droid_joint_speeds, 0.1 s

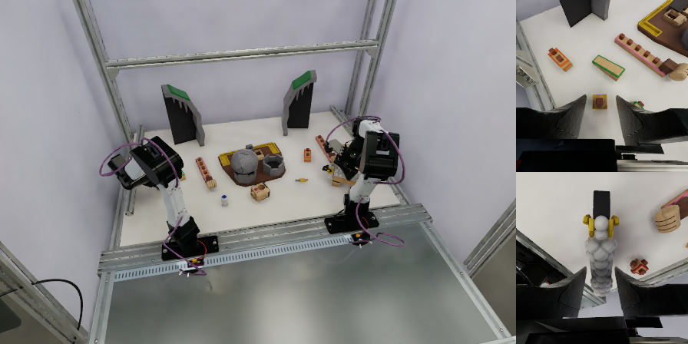R joints -18 71 49 -62 -15 -75, 190 -359 83, 17 22 -96, 84 -54 2, 55. L joints 40 93 45 -9 61 54, 330 415 67, 76 -48 -43, -53 -85 0, 59. Camera -687 178 999, 72 -13 -69, -18 -98 0

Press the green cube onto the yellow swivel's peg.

[0.00, 0.00, 0.00, 0.00, 0.00, 0.00, 0.34, -0.12, -0.14, 0.36, -0.86, -0.31, 0.45, 0.29]
